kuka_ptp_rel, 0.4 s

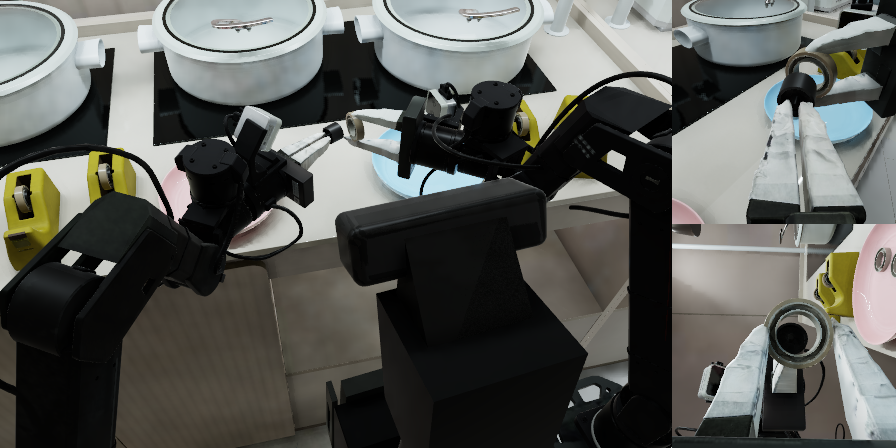R joints 18 115 -44 -70 32 89, 425 -94 173, 63 78 -2, -1 -2 -100, 40. L joints -36 122 -57 -67 -22 -1, 409 -33 174, 55 -84 0, -84 -55 0, 4. Camera -124 101 658, 61 -18 -77, -28 -96 0

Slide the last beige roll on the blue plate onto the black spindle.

R: PTP_REL {A1 0.75, A2 0.43, A3 0.36, A4 -1.37, A5 -0.75, A6 0.81}
R: GRIP(0.0)
L: GRIP(0.0)
